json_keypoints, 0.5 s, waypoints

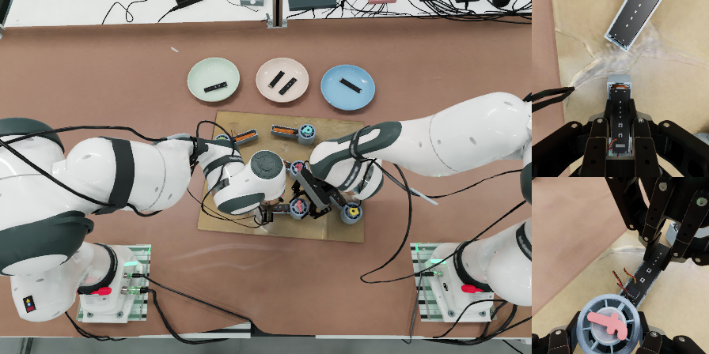R 178 -53 41, -33 52 -79, 84 55 1, 60. L 182 41 55, -1 1 -100, 100 -2 -1, 20. Camera -68 26 1037, 34 2 -94, -1 -100 -3
{"right": {"points": [217.7, -115.4, 135.0, 144.2, -74.7, 40.4, 211.0, -30.9, 41.1]}, "left": {"points": [182.9, 39.7, 175.4, 202.0, 40.6, 55.3, 162.4, 41.4, 55.5]}}

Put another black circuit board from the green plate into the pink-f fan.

{"right": {"points": [217.6, -115.4, 127.5, 161.0, -64.1, 32.9, 194.2, -42.5, 33.1]}, "left": {"points": [182.6, 40.0, 181.4, 207.9, 40.7, 61.3, 156.5, 41.4, 61.5]}}
